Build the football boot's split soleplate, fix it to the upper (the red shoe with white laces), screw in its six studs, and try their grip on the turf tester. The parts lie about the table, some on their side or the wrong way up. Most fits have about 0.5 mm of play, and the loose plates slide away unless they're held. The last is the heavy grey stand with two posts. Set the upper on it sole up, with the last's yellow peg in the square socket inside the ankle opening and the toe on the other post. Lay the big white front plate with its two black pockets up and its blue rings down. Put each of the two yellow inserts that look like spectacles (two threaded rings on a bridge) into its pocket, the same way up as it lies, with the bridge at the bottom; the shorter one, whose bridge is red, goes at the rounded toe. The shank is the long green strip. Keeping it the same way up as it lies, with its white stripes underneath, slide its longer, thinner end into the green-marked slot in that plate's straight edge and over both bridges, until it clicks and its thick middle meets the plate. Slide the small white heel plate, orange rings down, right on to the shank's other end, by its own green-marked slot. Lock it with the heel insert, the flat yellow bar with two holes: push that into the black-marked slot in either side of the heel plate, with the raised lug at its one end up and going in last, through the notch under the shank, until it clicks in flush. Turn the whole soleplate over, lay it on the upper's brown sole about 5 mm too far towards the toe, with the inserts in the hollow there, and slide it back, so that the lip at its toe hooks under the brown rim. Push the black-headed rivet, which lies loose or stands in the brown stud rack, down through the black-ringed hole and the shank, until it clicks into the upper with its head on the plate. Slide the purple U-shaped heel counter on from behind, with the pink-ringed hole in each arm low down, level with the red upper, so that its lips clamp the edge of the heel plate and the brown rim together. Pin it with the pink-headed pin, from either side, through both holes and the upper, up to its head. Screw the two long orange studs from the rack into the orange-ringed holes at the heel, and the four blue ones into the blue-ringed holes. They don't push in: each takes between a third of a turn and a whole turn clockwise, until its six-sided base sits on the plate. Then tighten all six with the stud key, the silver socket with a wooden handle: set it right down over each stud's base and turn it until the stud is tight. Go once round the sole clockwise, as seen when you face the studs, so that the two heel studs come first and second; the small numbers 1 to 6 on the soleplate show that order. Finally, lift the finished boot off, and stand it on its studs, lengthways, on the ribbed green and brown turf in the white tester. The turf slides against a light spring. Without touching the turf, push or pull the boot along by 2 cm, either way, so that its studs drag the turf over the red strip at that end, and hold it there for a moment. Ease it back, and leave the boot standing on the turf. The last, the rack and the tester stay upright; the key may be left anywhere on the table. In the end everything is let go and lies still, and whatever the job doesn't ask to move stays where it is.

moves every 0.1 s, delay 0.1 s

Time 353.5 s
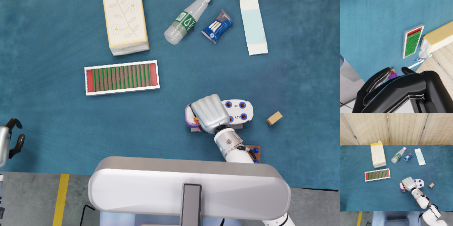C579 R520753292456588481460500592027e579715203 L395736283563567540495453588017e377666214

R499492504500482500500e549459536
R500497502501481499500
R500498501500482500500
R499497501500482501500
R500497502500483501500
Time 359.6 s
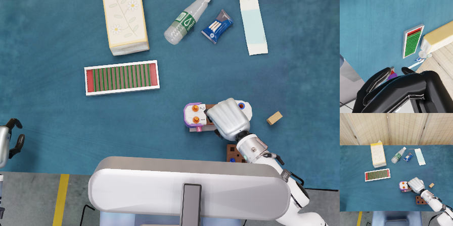C579 R531743286457589481451495587023e598702197 L395736283563567540495453588017e377666214

R533510483500492500500
R519505489500495501500
R518511492499496501500
R520518490499494500500
R529524489498494499500
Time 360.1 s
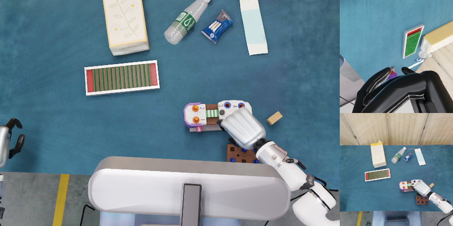C579 R542749279460589477441494581023e611683195 L395736283563567540495453588017e377666214

R515513493499496500500
R515514494499496499500
R517518492498495500500
R523523491498494498500
R514515494499495499500
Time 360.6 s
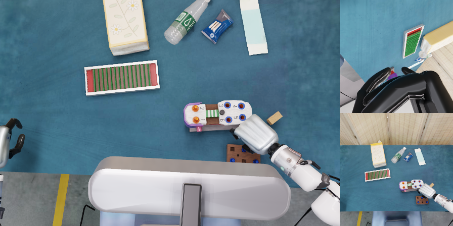C579 R552758275463588472436498577023e615670203 L395736283563567540495453588017e377666214

R509513495499496500500
R507513496
R505513496500498500500
R501510496
R501508497499499500500
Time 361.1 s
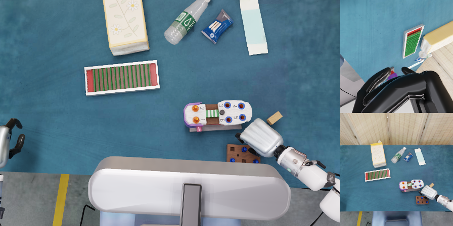C579 R558765273466589469431499572023e614670208 L395736283563567540495453588017e377666214

R501507497
R502507498499499500500
R501507497
R501507497500499501500
R500505497
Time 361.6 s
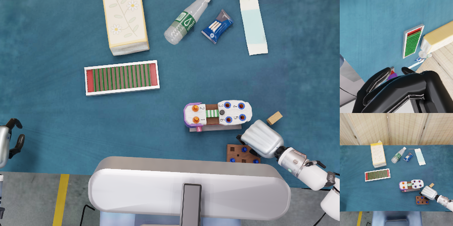C579 R560769272467589467430500571023e613671210 L395736283563567540495453588017e377666214

R499503498
R498500499
hold
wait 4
R499506499
R498510498
